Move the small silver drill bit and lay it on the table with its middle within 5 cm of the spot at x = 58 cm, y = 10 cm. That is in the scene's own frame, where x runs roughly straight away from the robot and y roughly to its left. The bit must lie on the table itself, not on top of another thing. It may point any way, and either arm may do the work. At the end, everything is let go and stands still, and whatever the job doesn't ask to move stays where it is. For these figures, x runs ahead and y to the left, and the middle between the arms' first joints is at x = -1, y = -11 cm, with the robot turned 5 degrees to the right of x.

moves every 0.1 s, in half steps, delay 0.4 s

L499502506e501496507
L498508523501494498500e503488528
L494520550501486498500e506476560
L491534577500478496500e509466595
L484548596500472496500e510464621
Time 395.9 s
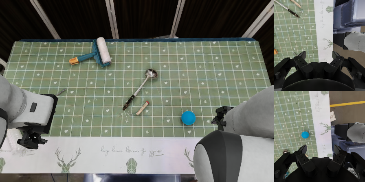C568 R557639262500600499488499401085e544552146 L429640272500600495493495400085e419551159

L477560608500468496500e510472637
L468578613501466498500e507482648
L461594614501464498500e504496658
L450610609500462500500e501512661
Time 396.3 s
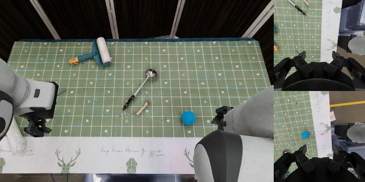C568 R557639262500600499488499401085e544552146 L428645283503600496505496400085e420548171

L441618599501462503500e496528657
L438622588503464503500e495542645
L441622572503468503500e493550629
L443614553500472504500e491554610
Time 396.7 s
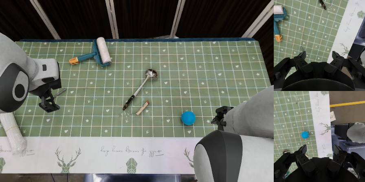C568 R557639262500600499488499401085e544552146 L420662306505600497531496405085e421545201

L451596539500476504500e490550588
L463570527500482504500e492540560
L478540514501490503500e496524533
L493514506e499508511
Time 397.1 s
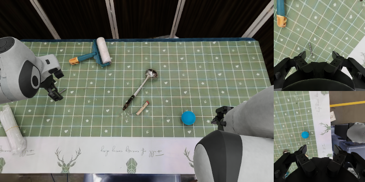C568 R557639262500600499488499401085e544552146 L409685321503600499552498415085e421552228

hold
hold
hold
hold
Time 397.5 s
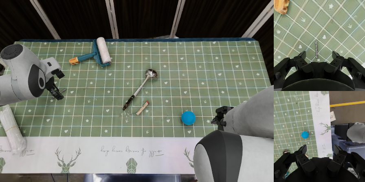C568 R557639262500600499488499401085e544552146 L401701326500600499563499422085e419561242

L493514501500498500460
L488524503500498500460
L484530506500498500460
L490524507500500500470
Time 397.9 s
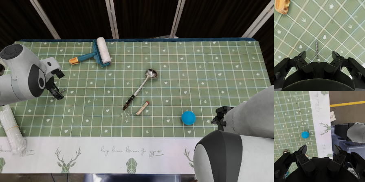C568 R557639262500600499488499401085e544552146 L401701326500600500563500422085e419561242

L496516505501500498479
L498514504503500499489
L498516504
L499518502
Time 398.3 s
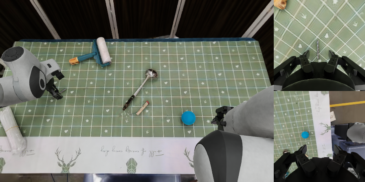C568 R557639262500600499488499401085e544552146 L399705326500600499564499423058e418563244

L499512502
L498508504500498500460
L498504504500500500460
L501506503500500500461
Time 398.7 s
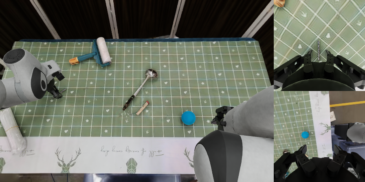C568 R557639262500600499488499401085e544552146 L398708327500600500564500423042e418564246

L501504503500500500471
L501502503501500498480
L501502503501500498490
L499502502500500500493
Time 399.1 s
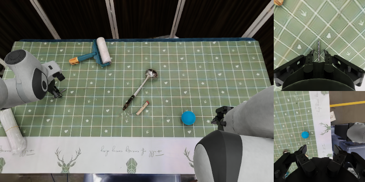C568 R557639262500600499488499401085e544552146 L398709327500600500564500424025e418565247

L499502502500500500493
L500502500500500500493
hold
hold
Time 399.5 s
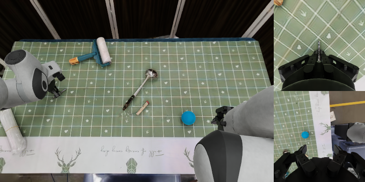C568 R557639262500600499488499401085e544552146 L398709327500600500564500424007e418565247

L500486500
L503470499
L513446501
L522432501
L526446501
L522466501
L509488500
L501494498
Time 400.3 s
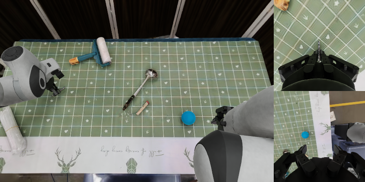C568 R557639262500600499488499401085e544552146 L400703328501600500564500424007e418563244

L498494499
L499494497
L501494498
L499494497
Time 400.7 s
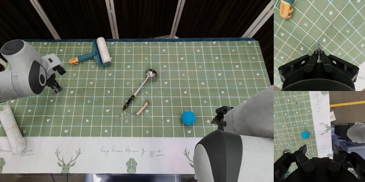C568 R557639262500600499488499401085e544552146 L404697328500600500564500424007e420560240

L498496499
hold
hold
hold
hold
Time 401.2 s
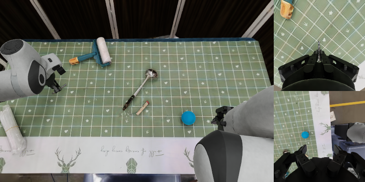C568 R557639262500600499488499401085e544552146 L403697328500600500564500424007e420559240

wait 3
L518500504
L534500507
L559500512
L566500515
L553500513
L553506513
L558510513
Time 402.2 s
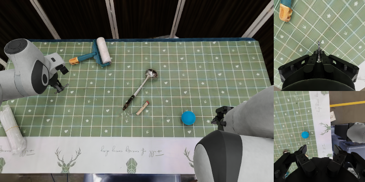C568 R557639262500600499488499401085e544552146 L406697329500600500564500424007e421559240

L564510514
L549522514
L523530508
L513536506
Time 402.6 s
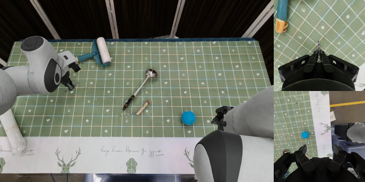C568 R557639262500600499488499401085e544552146 L420697331500600500564500424007e425560241

L519526507
L519516507
L510510507
L503512503
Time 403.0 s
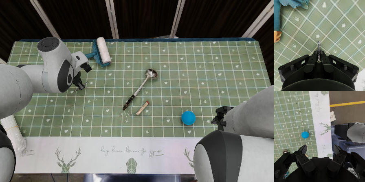C568 R557639262500600499488499401085e544552146 L429702333500600499564500424007e428563244

L503514503
L505516503
L507516503
L507514503
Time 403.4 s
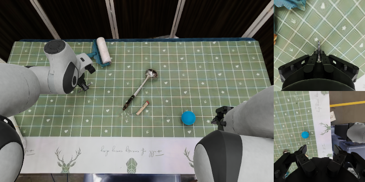C568 R557639262500600499488499401085e544552146 L431705333500600499564500423007e430565247

L505510504
L503506503
hold
hold
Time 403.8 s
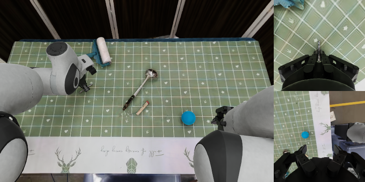C568 R557639262500600499488499401085e544552146 L432708333500600499564500423007e430566248

hold
hold
hold
hold
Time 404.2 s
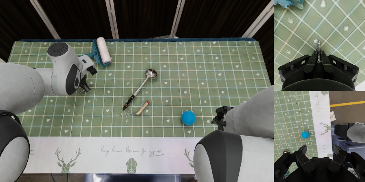C568 R557639262500600499488499401085e544552146 L432709334500600499564500424007e430567249

L498498499500500500528
L498498499500500500528
L498494499500500500532
L498492499500500500523
L499476497500500500540
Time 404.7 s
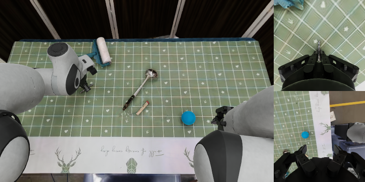C568 R557639262500600499488499401085e544552146 L432709334500600500565500424008e430567249

L499464497499500502533
L500438496499500502533
L497422497499500502524
L498416495497500501523
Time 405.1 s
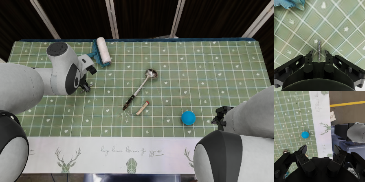C568 R557639262500600499488499401085e544552146 L432708334500600500565500424039e430566248

L496420494497500501514
L498442495499500502506
L499460497
L498484495
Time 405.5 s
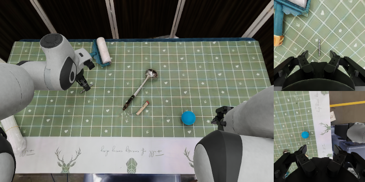C568 R557639262500600499488499401085e544552146 L432695334500600500564500424074e429561242

L497496497
hold
hold
hold
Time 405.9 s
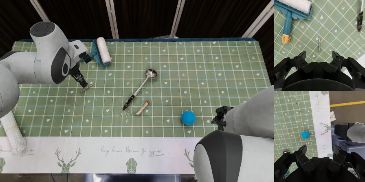C568 R557639262500600499488499401085e544552146 L432684334500600500564500423085e428557236

hold
hold
hold
hold
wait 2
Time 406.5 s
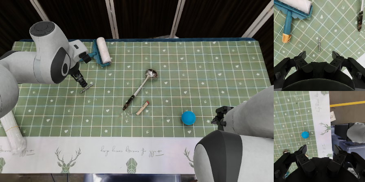C568 R557639262500600499488499401085e544552146 L432684334500600500564500423085e428556235

hold
hold
hold
hold
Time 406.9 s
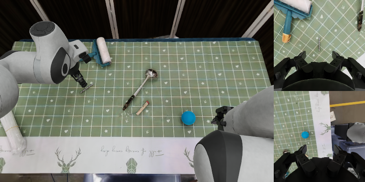C568 R557639262500600499488499401085e544552146 L432684334500600500564500424085e428556235

done
